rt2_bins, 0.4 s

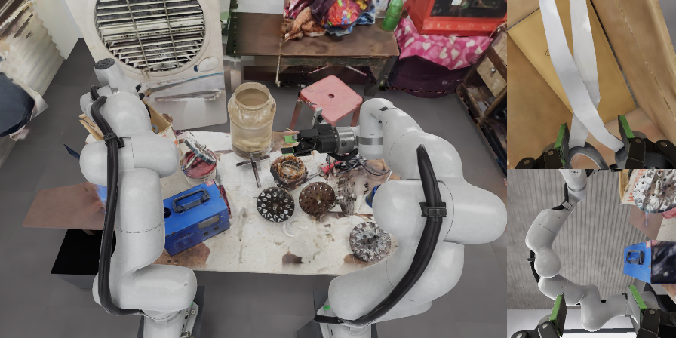R 445 -62 386, -14 99 -3, 17 0 -99, 77. L 684 533 177, 8 -2 -100, 44 -90 5, 63. Camera -173 37 1170, 55 0 -83, 3 -100 2

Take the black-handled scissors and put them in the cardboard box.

0 128 128 128 128 128 128 32 128 128 80 128 128 128 185
